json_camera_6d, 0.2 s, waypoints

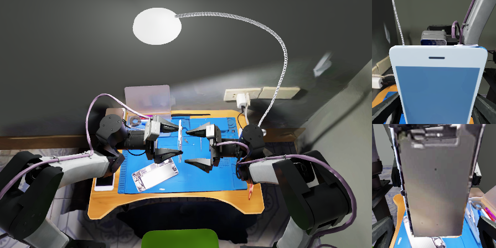R 11 69 721, -100 -3 3, 4 -87 49, 89. L -22 47 687, 100 0 1, 0 87 -49, 71. Camera 834, 0 -47 -88
{"right": {"position": [0.011, 0.069, 0.721], "rotation": [-0.008, -0.489, -0.872, 0.040, -0.872, 0.488], "gripper": 0.089}, "left": {"position": [-0.022, 0.047, 0.687], "rotation": [0.007, -0.491, -0.871, -0.001, 0.871, -0.491], "gripper": 0.071}}

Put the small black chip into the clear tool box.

{"right": {"position": [0.042, 0.068, 0.725], "rotation": [-0.059, -0.482, -0.874, 0.033, -0.876, 0.481], "gripper": 0.090}, "left": {"position": [-0.025, 0.049, 0.688], "rotation": [0.059, -0.490, -0.870, 0.016, 0.872, -0.490], "gripper": 0.067}}
